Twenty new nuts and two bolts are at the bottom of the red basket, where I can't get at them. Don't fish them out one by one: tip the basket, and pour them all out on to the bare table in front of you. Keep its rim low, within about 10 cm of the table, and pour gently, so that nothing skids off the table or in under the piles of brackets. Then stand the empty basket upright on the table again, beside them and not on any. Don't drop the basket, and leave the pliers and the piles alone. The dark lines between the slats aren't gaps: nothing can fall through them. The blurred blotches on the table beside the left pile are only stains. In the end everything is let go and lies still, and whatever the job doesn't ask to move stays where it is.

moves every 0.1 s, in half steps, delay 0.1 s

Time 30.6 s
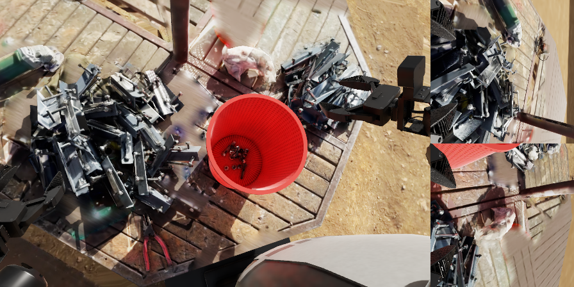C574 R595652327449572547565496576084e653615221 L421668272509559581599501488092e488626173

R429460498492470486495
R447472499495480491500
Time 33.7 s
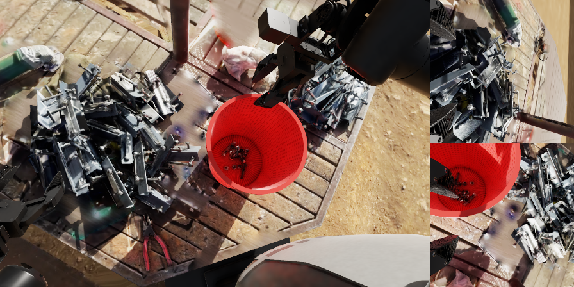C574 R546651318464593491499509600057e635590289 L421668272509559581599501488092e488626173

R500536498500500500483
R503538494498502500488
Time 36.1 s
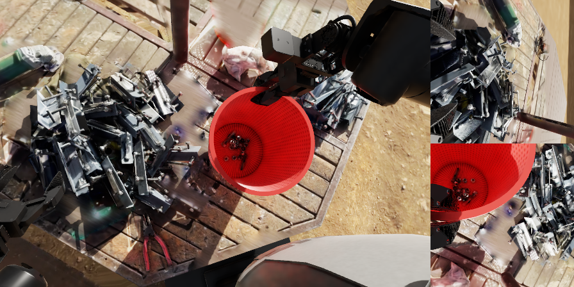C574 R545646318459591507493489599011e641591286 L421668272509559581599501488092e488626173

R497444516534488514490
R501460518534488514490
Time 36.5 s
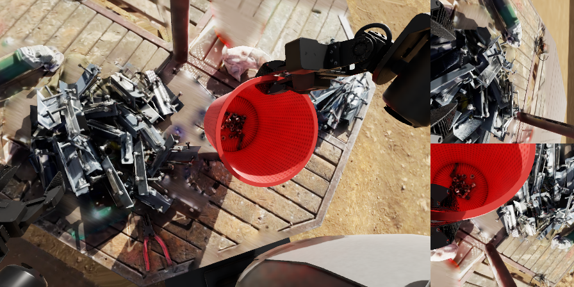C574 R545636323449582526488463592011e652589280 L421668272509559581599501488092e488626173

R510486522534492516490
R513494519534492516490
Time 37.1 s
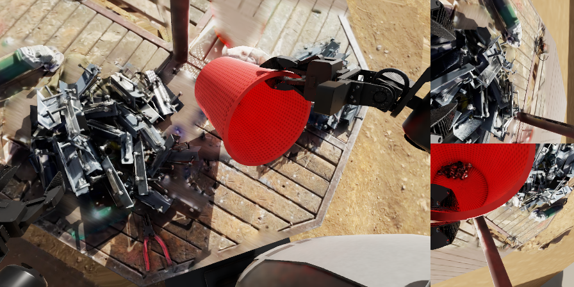C574 R548634328432555548491428569011e669582264 L421668272509559581599501488092e488626173

R527532474530494515490
R529540460528494515490
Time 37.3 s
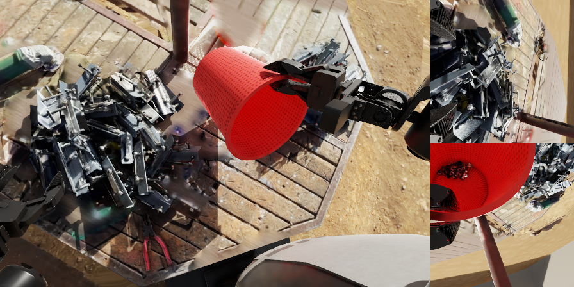C574 R550635326427544553495419559011e673579260 L421668272509559581599501488092e488626173

R530538457529494517490
R519528471517496509490
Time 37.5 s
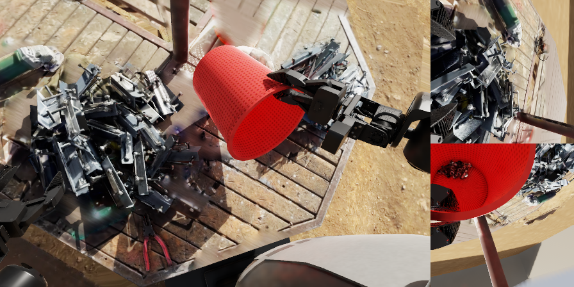C574 R552638323423531556500412548011e674578257 L421668272509559581599501488092e488626173

R517528475513498506490
R514514478520498514490
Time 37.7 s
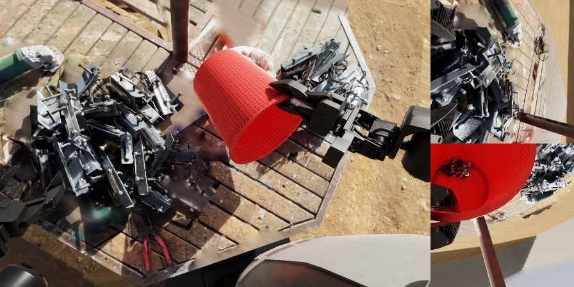C574 R554640321422527557501410544012e675579256 L421668272509559581599501488092e488626173

R515520474518496513490
R509516481509498506490
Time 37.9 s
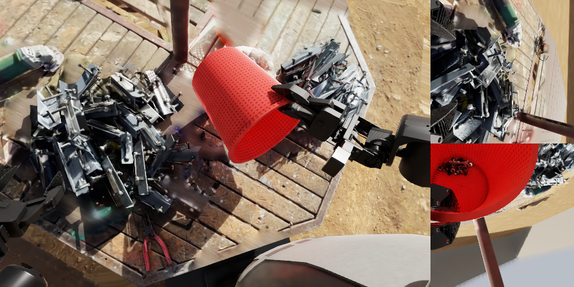C574 R556643318420519557505408538011e675580255 L421668272509559581599501488092e488626173

R506508487509500506490
R504502487511498508490
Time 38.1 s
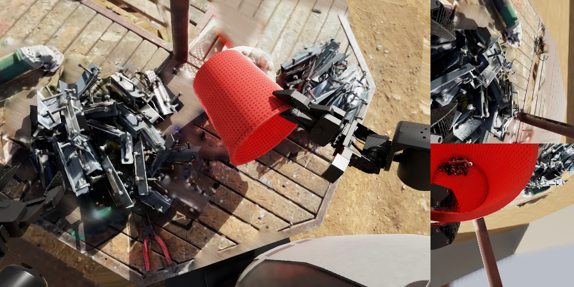C574 R557643317420516558506406535011e675582254 L421668272509559581599501488092e488626173

R506508487509498508490
R508508489509500508490
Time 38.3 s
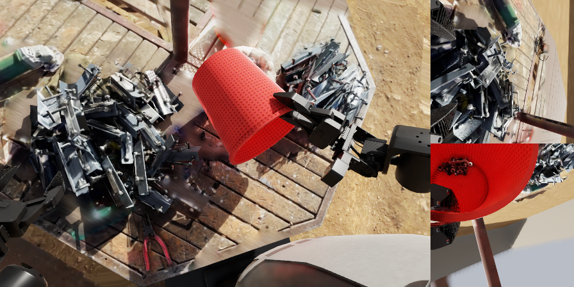C574 R557645316419513558508406532011e674583253 L421668272509559581599501488092e488626173

R504504489511500508490
R504506487509498508490
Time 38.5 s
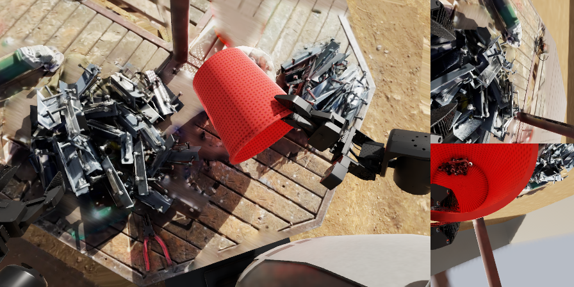C574 R558645315419508558510405528011e674584253 L421668272509559581599501488092e488626173

R504504489507498505490
R503502494
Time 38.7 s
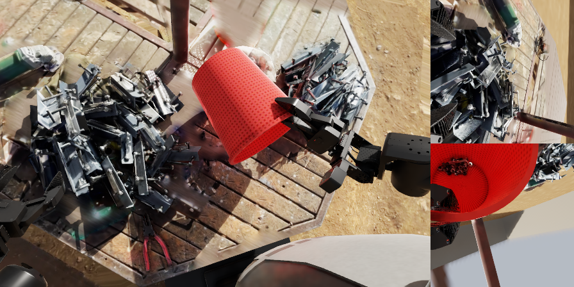C574 R559646314419506558512404526011e673585252 L421668272509559581599501488092e488626173

R498496498
R498494500
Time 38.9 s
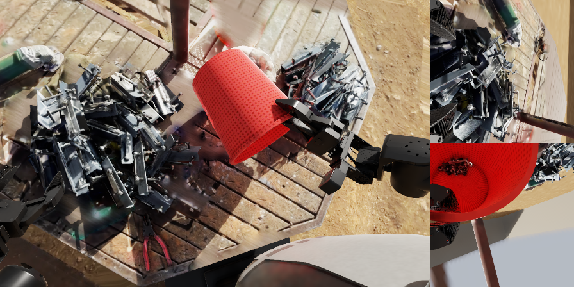C574 R559647313419506558512404525011e673586252 L421668272509559581599501488092e488626173

R498494500
R498494500
R498494500
R498494500
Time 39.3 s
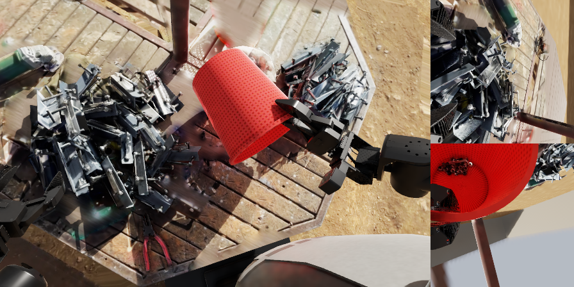C574 R559646313419505558512404525011e673586252 L421668272509559581599501488092e488626173

R498496500
hold
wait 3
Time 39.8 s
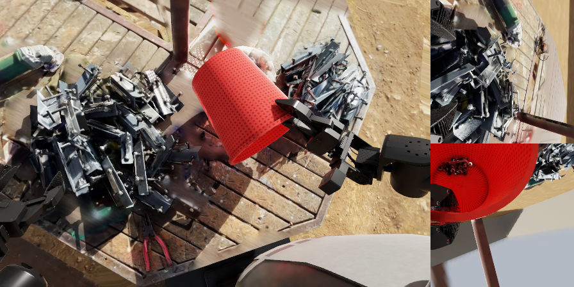C574 R559646313419505558512404525011e673586252 L421668272509559581599501488092e488626173

hold
hold
R508510489507500505490
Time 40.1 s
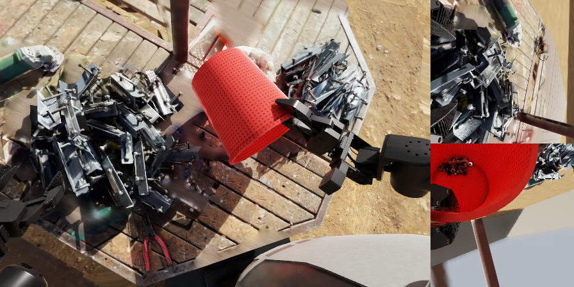C574 R559646313418505558512404525011e673586252 L421668272509559581599501488092e488626173

R516520478513500508490
R521532473511500506490
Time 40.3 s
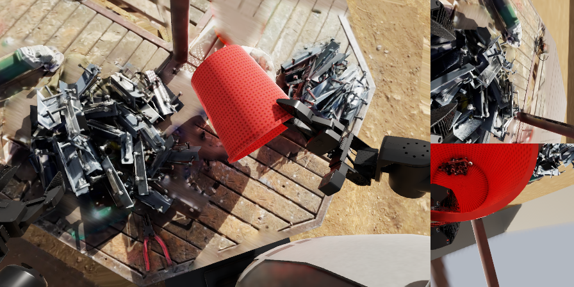C574 R559645312418499558516403520011e673587252 L421668272509559581599501488092e488626173

R521530473509500506490
R516518478511500508490
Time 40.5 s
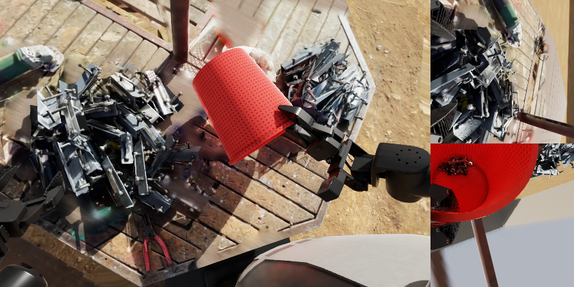C574 R561648310418494558518403516011e672590250 L421668272509559581599501488092e488626173

R516516480509500506490
R515512482509500506490
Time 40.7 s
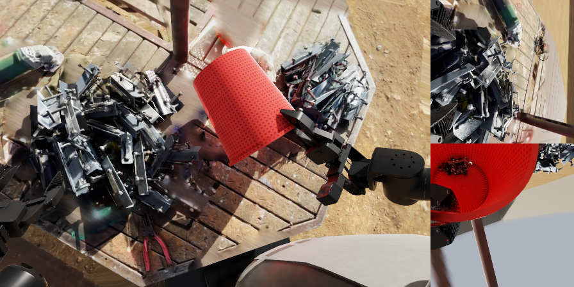C574 R563649307419488557522403511011e671592249 L421668272509559581599501488092e488626173

R515508482509500506490
R513506482508500503490
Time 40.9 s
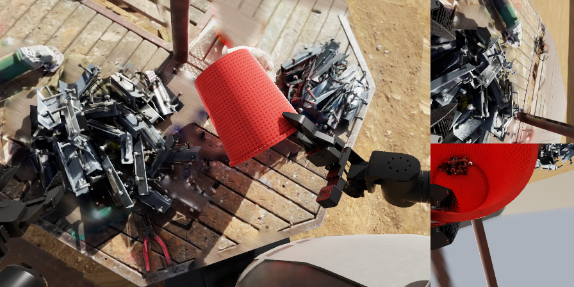C574 R564649306419484557524403508011e670593249 L421668272509559581599501488092e488626173

R513508482508500503490
R513508482508500503490
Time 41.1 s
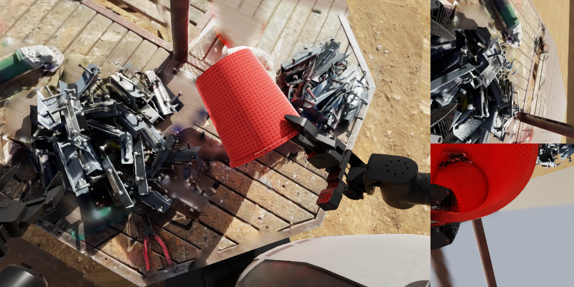C574 R566648304419480556527404504011e670595248 L421668272509559581599501488092e488626173

R511508482506500503490
R511508484506500503490
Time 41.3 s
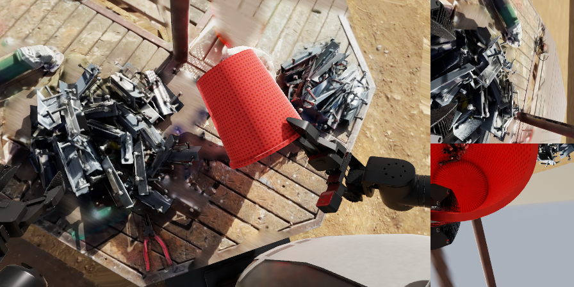C574 R567648302420477555528404501011e669596247 L421668272509559581599501488092e488626173

R511508486506502503490
R508508489504502501490
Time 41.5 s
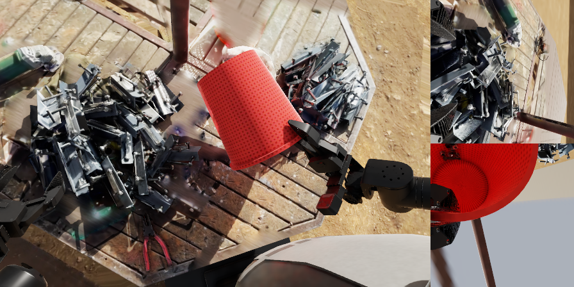C574 R567648301421474555530405499011e669596247 L421668272509559581599501488092e488626173

R506510489504500501490
R505508493
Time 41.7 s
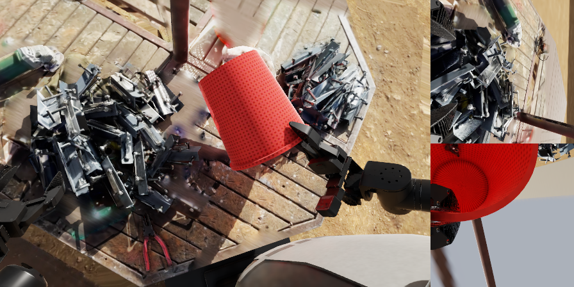C574 R568648300421472554531405497011e668597246 L421668272509559581599501488092e488626173

R505506495502500500490
R505504497504500503490
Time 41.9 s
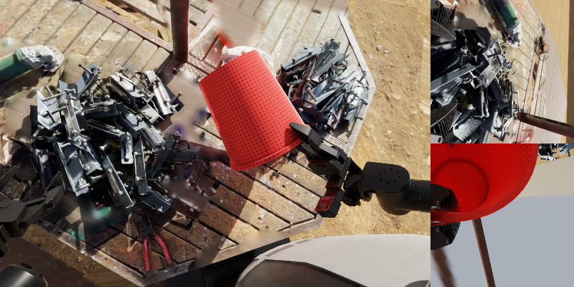C574 R568648300421471554532405496011e668598246 L421668272509559581599501488092e488626173

R502506498
R500506500502500500490
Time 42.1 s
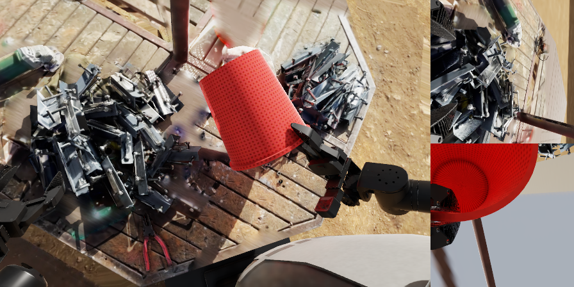C574 R568648300421469554533406495011e667598246 L421668272509559581599501488092e488626173

R500504502
R500504502502500500490
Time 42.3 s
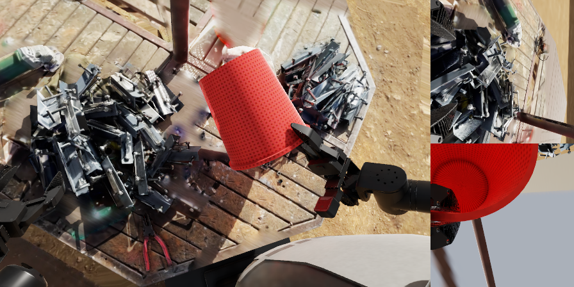C574 R568648300422468553534406494011e667599246 L421668272509559581599501488092e488626173

R502504500504500501490
R502504500
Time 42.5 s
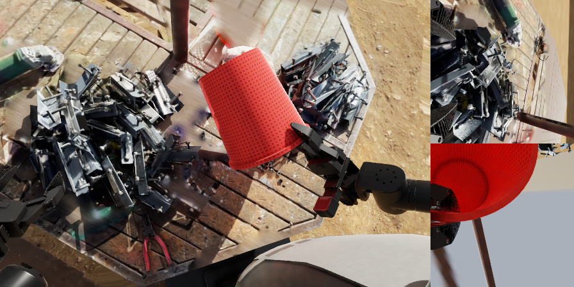C574 R568648300422467553534406493011e667599246 L421668272509559581599501488092e488626173

R500504502502500498490
R502502500504500501490
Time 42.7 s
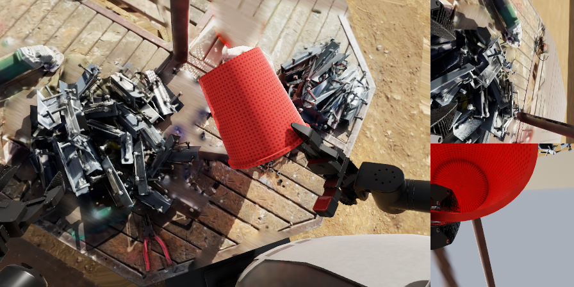C574 R568647300422466552535407491011e666600246 L421668272509559581599501488092e488626173

R502500500504500501490
R505502497504500501490
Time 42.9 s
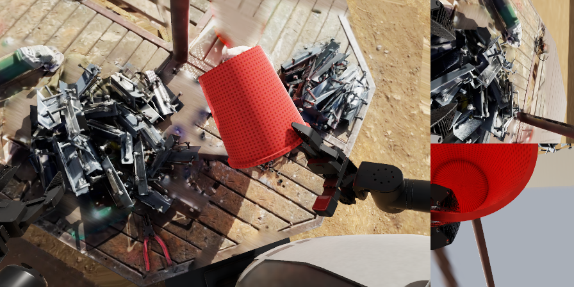C574 R568647300422464552536407490011e666600246 L421668272509559581599501488092e488626173

R505500495506500503490
R507500493508500503490
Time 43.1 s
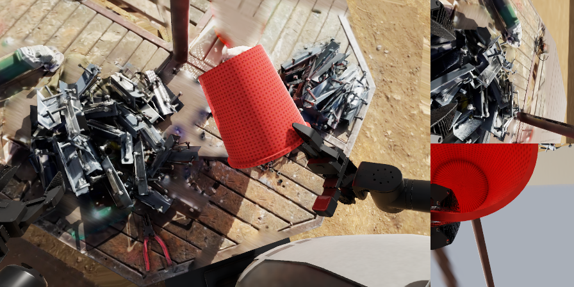C574 R569646299423461551538408488011e665601246 L421668272509559581599501488092e488626173

R508498489508500503490e497510485
R505504493e498506486
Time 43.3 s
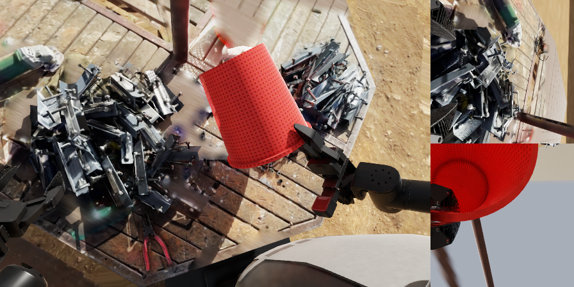C574 R569645298423458549540410484011e665602245 L421668272509559581599501488092e488626173

R506508499
R504508503
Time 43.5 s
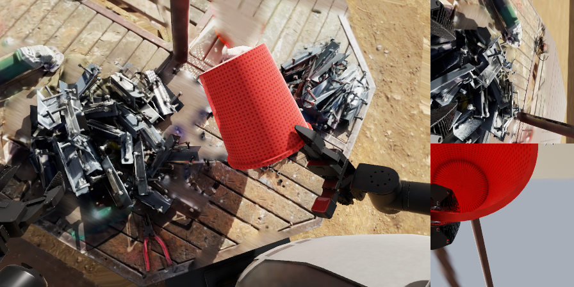C574 R569645297424458549540410484011e665602244 L421668272509559581599501488092e488626173

R502506500
R502506500
R502506500
R502506500
R502506500
R502504500
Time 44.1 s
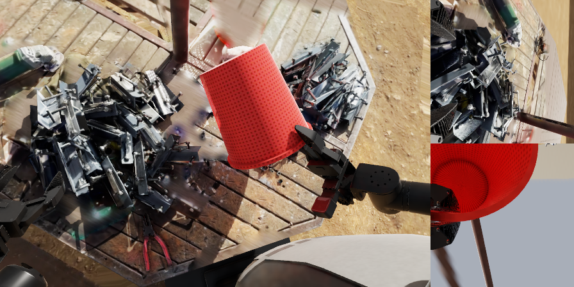C574 R570645298424458549540410484011e665602244 L421668272509559581599501488092e488626173

hold
hold
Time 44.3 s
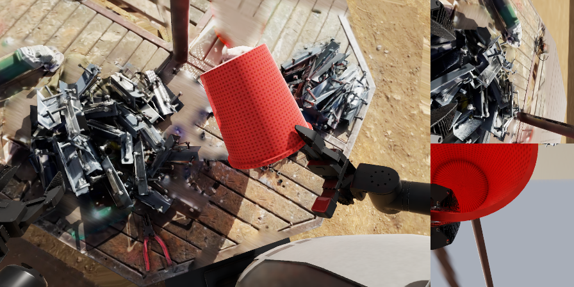C574 R570646298424458549539409484011e666601244 L421668272509559581599501488092e488626173

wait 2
R492486509487502492490
R484472520473502483490
R480458523471502483490
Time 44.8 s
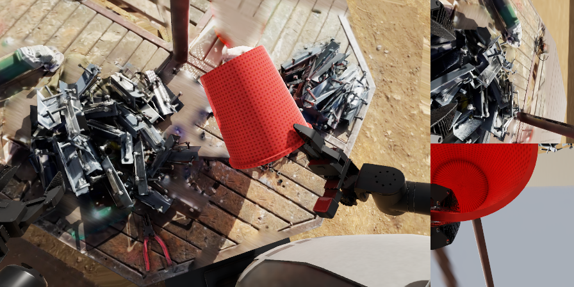C574 R568645300422470554532405494011e669596245 L421668272509559581599501488092e488626173

R477456526473504483490
R473462528470504485490
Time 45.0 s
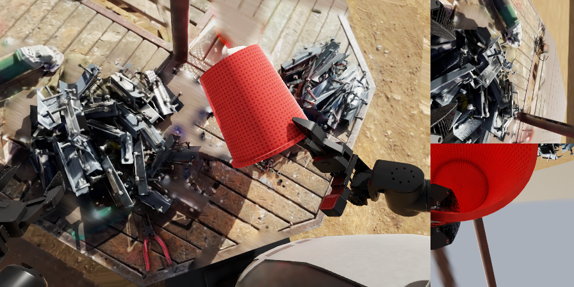C574 R566642303421482559525403504011e673589246 L421668272509559581599501488092e488626173

R470464531470504485490
R467464535470504485490
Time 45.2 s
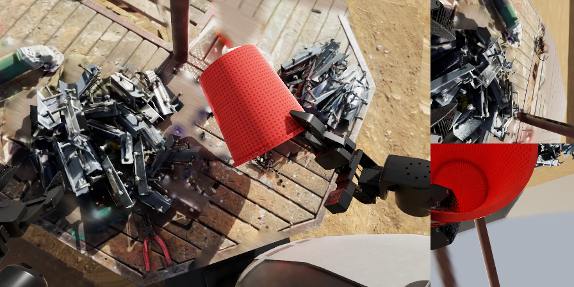C574 R564640306421496562518403516011e676583248 L421668272509559581599501488092e488626173

R465462538472504487490
R464460542474504487490
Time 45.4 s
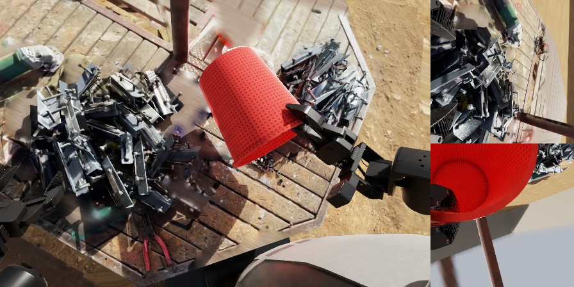C574 R561638310423508563512405528011e677579250 L421668272509559581599501488092e488626173

R463462546472506485490
R461464550472506487490
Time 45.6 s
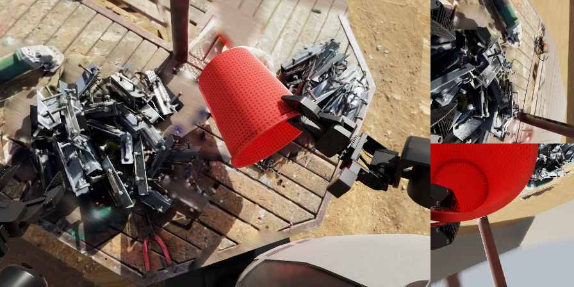C574 R558637314426522563506408539011e677577252 L421668272509559581599501488092e488626173

R459462550473506489490
R462466554473508489490
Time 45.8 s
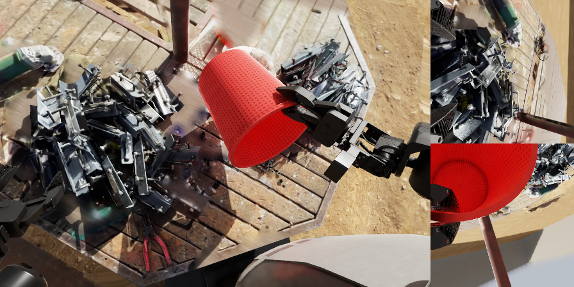C574 R555636319429534562502414550011e676579255 L421668272509559581599501488092e488626173

R460466554473506489490
R462468556473506491490
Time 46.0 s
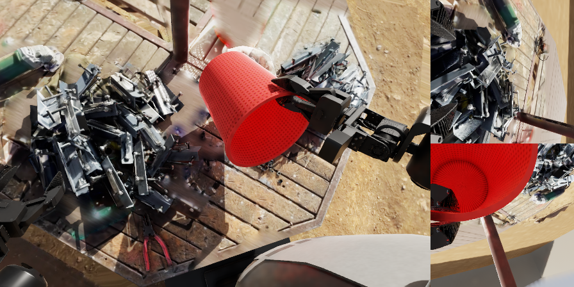C574 R552636323433546559499421561011e672583258 L421668272509559581599501488092e488626173

R463470560475508492490e437568544
R465478563473510491490e427562554
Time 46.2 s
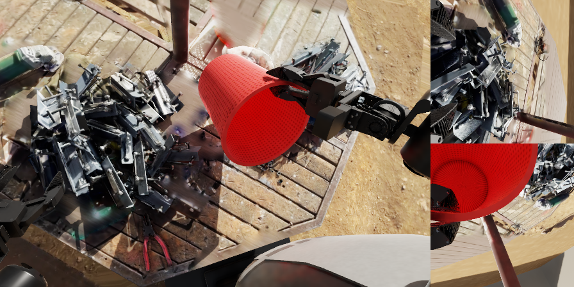C574 R549635328437556554497428569011e666589262 L421668272509559581599501488092e488626173

R467484561473510491490
R469486560473510491490
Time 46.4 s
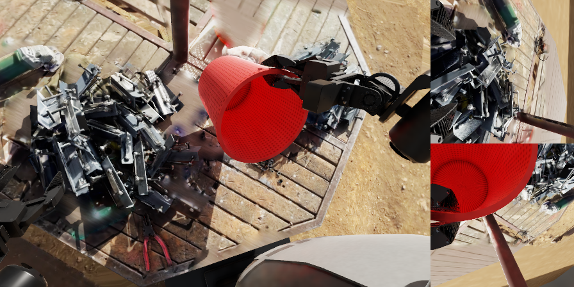C574 R547635334442564550497437578011e659594268 L421668272509559581599501488092e488626173

R473492558471510491490
R476498557469510490490
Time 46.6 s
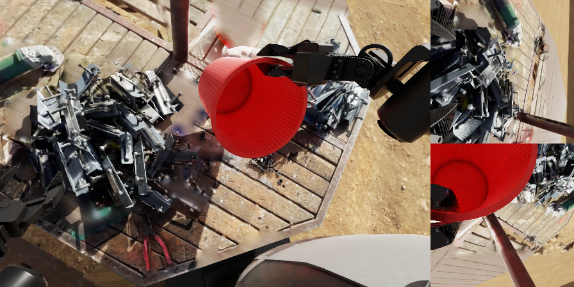C574 R544636338447572544498447585011e651595276 L421668272509559581599501488092e488626173

R480502557469510492490
R485508552469510492490
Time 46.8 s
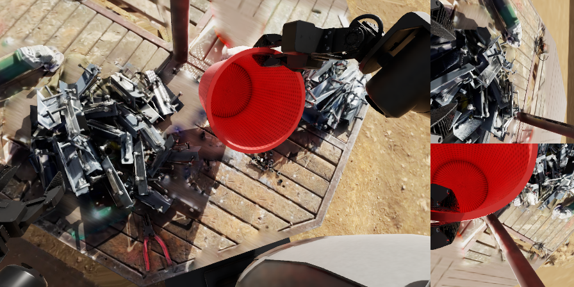C574 R542637343450579536499458591011e643594282 L421668272509559581599501488092e488626173

R491514551469512490490
R492524547469512492490
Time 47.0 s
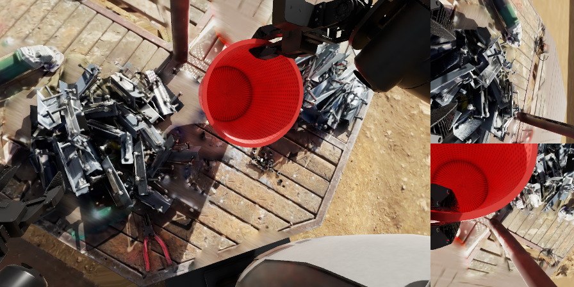C574 R542640348455585528502470595011e637592287 L421668272509559581599501488092e488626173

R494532544468512494490
R502544537467512494490
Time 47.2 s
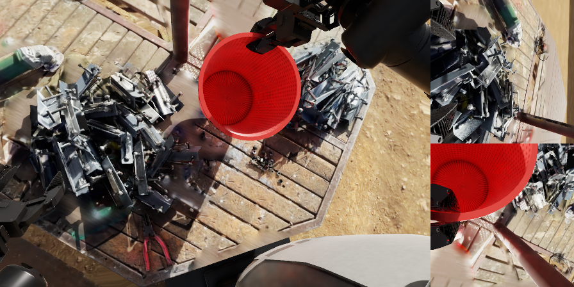C574 R541644352458589519505482598011e630590291 L421668272509559581599501488092e488626173

R504548535465512494490
R505548527472510495490
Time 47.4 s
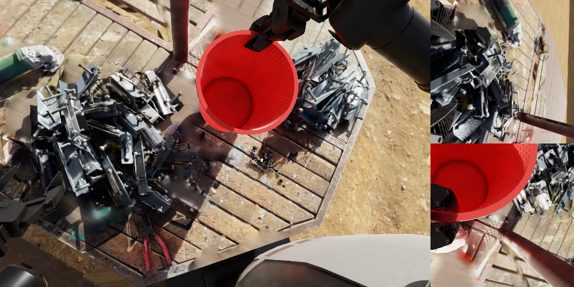C574 R542649355460591508509495599011e625588294 L421668272509559581599501488092e488626173

R504542521482506497490
R502536511486504498490
